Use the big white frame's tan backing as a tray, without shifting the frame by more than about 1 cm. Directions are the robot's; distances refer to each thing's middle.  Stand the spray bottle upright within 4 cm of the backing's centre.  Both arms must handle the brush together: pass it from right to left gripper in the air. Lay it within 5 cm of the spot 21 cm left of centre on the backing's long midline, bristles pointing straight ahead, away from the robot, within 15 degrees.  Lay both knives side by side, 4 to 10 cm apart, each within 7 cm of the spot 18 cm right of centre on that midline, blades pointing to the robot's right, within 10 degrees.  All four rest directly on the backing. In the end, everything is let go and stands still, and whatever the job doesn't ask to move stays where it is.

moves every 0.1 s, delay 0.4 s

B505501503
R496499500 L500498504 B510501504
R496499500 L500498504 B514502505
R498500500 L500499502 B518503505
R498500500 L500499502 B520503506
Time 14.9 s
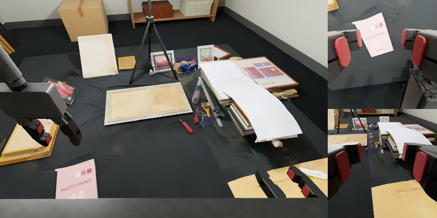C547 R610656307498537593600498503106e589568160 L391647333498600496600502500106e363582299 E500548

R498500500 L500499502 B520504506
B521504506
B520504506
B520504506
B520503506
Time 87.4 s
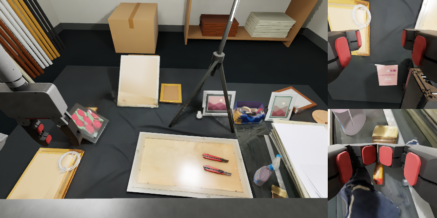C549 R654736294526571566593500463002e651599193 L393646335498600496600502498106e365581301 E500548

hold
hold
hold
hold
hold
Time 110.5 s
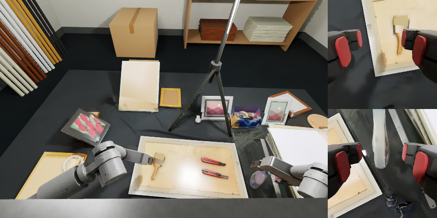C547 R643720333520593531583500445106e657607240 L464711350511593535596500471106e402629271 E500548

hold
hold
hold
R500500500500500500491
R500500500500500500491
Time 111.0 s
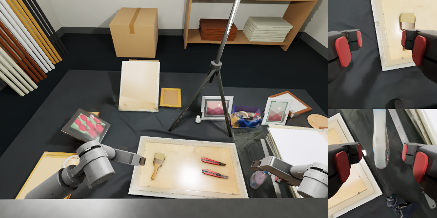C547 R643720333520593531583500445106e657607240 L456707348510593535596500472106e398630267 E500548

R500499500500500500481
R500500500500500500481
R500500500500500500481
R500499500500500500481
R500499500500500500481
R500500500500500500481
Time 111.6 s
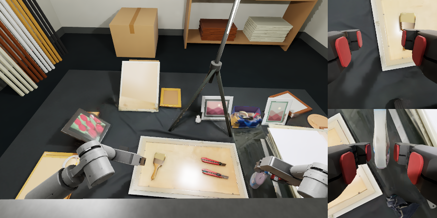C547 R643720333520593531583501445078e657607240 L456707348510593535596500472106e398630267 E500548

R500500500500500500483
R500499500500500500485
R500499500500500500490
R500500500500500500494
hold
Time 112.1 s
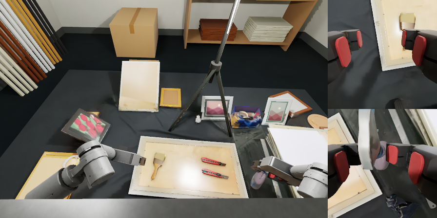C547 R643720333520593532583501445021e657607240 L456707348510593535596500472106e398630267 E500548

hold
hold
hold
R499492500
R498485501
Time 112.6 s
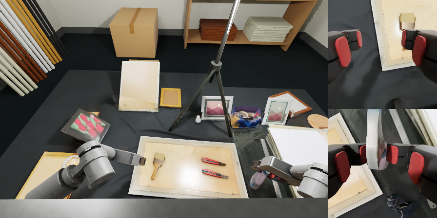C547 R642720333520593531583501445013e657607240 L456707348510593535596500472106e398630267 E500548

R494476501
R492469502
R479468505
R466469508500498500497e480518523
R453481511499493500497e473522524
R441493514499489501497
R439498515500487501497
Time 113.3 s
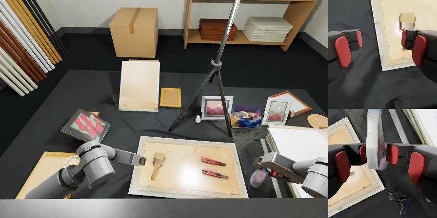C547 R639707334521593531583500444013e655608244 L456707348510593535596500472106e398630267 E500548

R437498515500484502497
R439499514500483502497e472514515
R438499515501482501497e469514513
R438500514502482501497
R437499514502482501497
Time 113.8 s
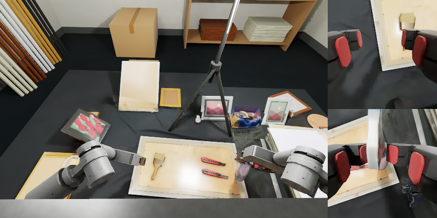C547 R608703341512593534593502463013e643616257 L456707348510593535596500472106e398630267 E500548

R439499513502484501497
R439499514502485501497e469506515
R438500515502487501497e464507515
R438501515502489501497
R447511512501493501497
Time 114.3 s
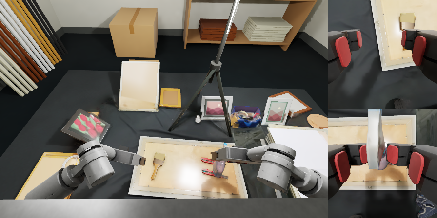C547 R579703348500593538600503491013e630621265 L456707348510593535596500472106e398630267 E500548

R458522510
R472525506
R486527504e485505493
R491520503e490505492
R496515501
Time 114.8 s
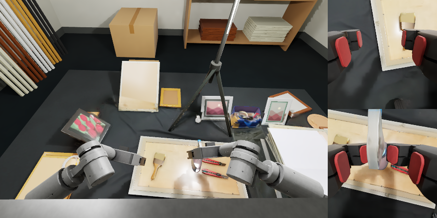C547 R548708355492592539599504511013e614623273 L456707348510593535596500472106e398630267 E500548

R497507500
hold
hold
hold
R500500500500500500540
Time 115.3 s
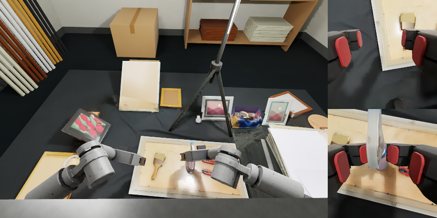C547 R543717357492591540599504511007e607624272 L456707348510593535596500472106e398630267 E500548

R500499500500500500540
R500500499500500500540
R500500500500500500540
R500499501500500500540
R500499501501500500527
R500492497500500500512
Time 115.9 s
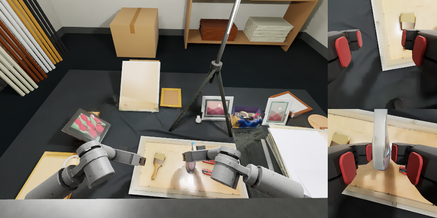C547 R542717357491591540599504511057e607625272 L456707348510593535596500472106e398630267 E500548

R501486494
R501475492
R501466489
R503457483499500499500
R503450477497500499500
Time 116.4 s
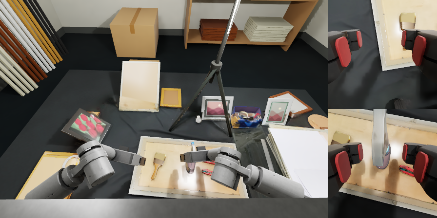C547 R543716355492592539599504511106e607625272 L456707348510593535596500472106e398630267 E500548

R503452471493500497500e474494514
R504458466489499495500e464490520
R502468468491499496500
R502476473494500498500
R500488486497500499500
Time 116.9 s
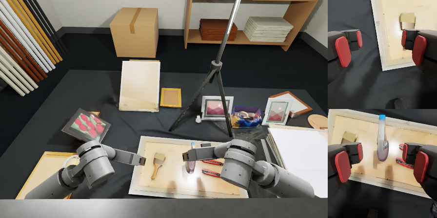C547 R544695346494593536599503510106e605623275 L456707348510593535596500472106e398630267 E500548

R500496497
hold
hold
hold
hold
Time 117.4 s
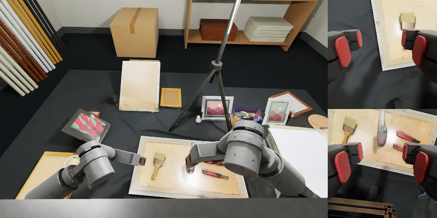C547 R546683334498597524599499511106e594620280 L456707348510593535596500472106e398630267 E500548

R510505495
R521510489
R535516483499498500500
R542521479499497499500
R548524476497494498500
R551526474496492498500
R552527474495490497500e543503461
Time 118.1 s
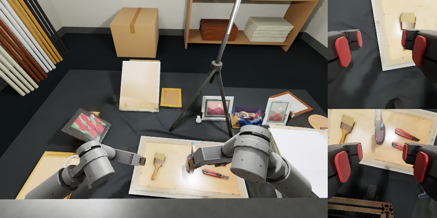C547 R552686330497597524599500512106e601623275 L456707348510593535596500472106e398630267 E500548

R553527475495489496500e539500462
R551528474495488497500
R549527475495487498500
R549528474494487498500
R550529475494487498500
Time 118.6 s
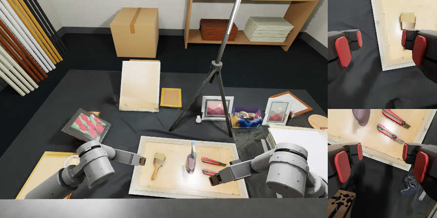C547 R579700317498599517596497527106e625625258 L456707348510593535596500472106e398630267 E500548

R550530475495488498500e546468480
R547530476495488499500e551457490
R550531475495489499500
R548530477496491499500
R538531481498495500500
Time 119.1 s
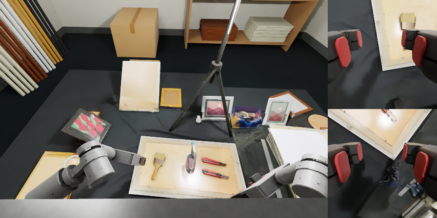C547 R602714305499600508588497548106e645616245 L456707348510593535596500472106e398630267 E500548

R532531487500498500500
R519528492
R508523498e499498511
R501513500e499499510
R501503501
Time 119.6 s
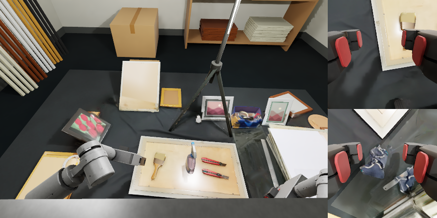C547 R626731293501600501579499561106e667592245 L456707348510593535596500472106e398630267 E500548

hold
hold
hold
hold
R498506499
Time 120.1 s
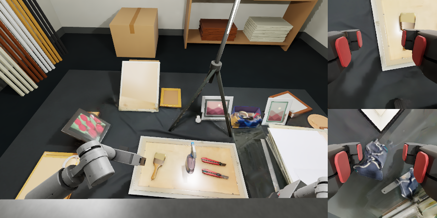C547 R629739291500600500578500563106e668590249 L456707348510593535596500472106e398630267 E500548

R496512497
R497515498
R498517499e496502513
R498513499e498498515
R499509499
R502505502
R503503503
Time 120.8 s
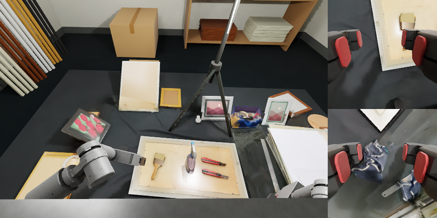C547 R628744291500600501578499562106e666592249 L456707348510593535596500472106e398630267 E500548

R504502504e501493512
R504501504e502491514
R506500503
R507499504
R505499504
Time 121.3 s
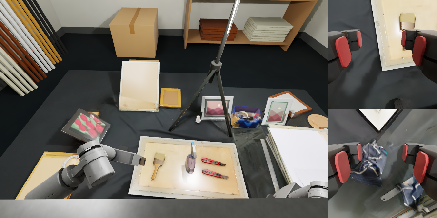C547 R629748291500600501578499562106e666592253 L456707348510593535596500472106e398630267 E500548

R505500504e501492511
R505500504e501491513
R505499506
R503499503
hold
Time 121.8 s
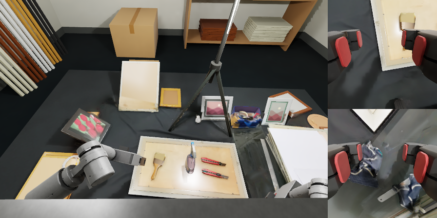C547 R631748294500600501578499562106e666589257 L456707348510593535596500472106e398630267 E500548

hold
hold
hold
R503500502
R505500504
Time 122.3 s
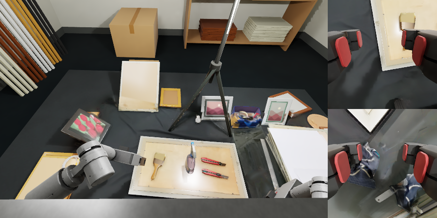C547 R632748295500600501578500562106e667587261 L456707348510593535596500472106e398630267 E500548

R506499504
R505499504e500492511
R506500505e500491514
R506499507
R503500503
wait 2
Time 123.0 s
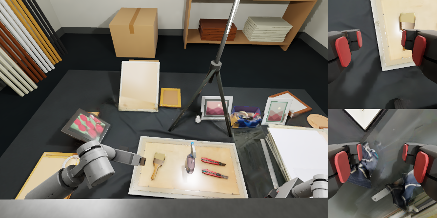C547 R636749297500600501578499563106e667586263 L456707348510593535596500472106e398630267 E500548

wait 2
R494496495
R487492489
R487478489
R489466491
R495461493e511477489
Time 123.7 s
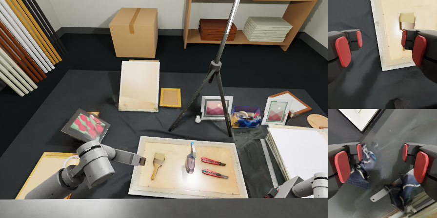C547 R636748298500600501578499563106e667584264 L456707348510593535596500472106e398630267 E500548

R498460492e511477487
R497458495
R499459491
R499468493
R499475494
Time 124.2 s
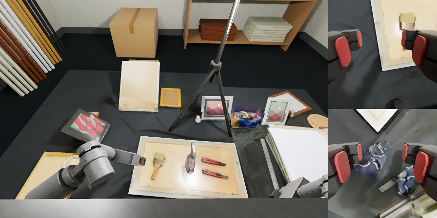C547 R630734293500600501578500563106e671578258 L456707348510593535596500472106e398630267 E500548

R500487495
R500497495
hold
hold
hold
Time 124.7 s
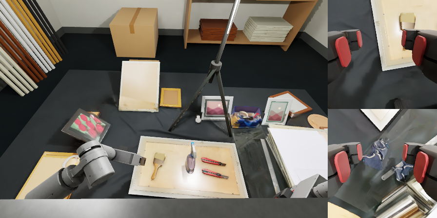C547 R630716290501600502578499562106e675571249 L456707348510593535596500472106e398630267 E500548

hold
hold
hold
hold
hold
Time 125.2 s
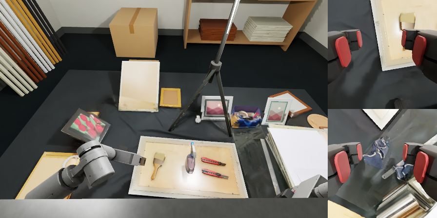C547 R630716289500600501578499562106e675571248 L456707348510593535596500472106e398630267 E500548

hold
hold
hold
hold
hold
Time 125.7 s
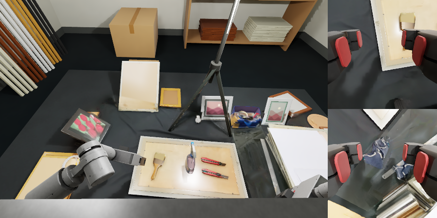C547 R630716289500600501578499562106e675571248 L456707348510593535596500472106e398630267 E500548

done
